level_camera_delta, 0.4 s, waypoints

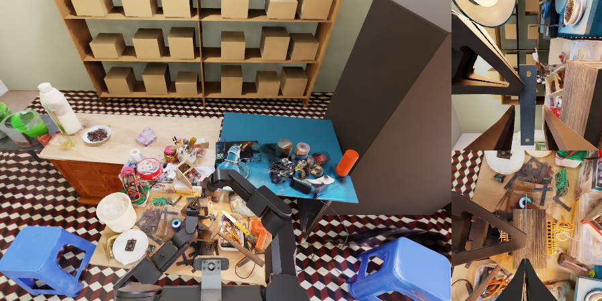R -99 1001 609, -51 86 -4, -8 0 100, 0. L -130 1019 596, 8 1 100, 0 100 -1, 31. Camera 1340, 1 73 68, 100 -2 0

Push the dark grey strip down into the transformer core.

R500526520500501499499 L465505470501516500501
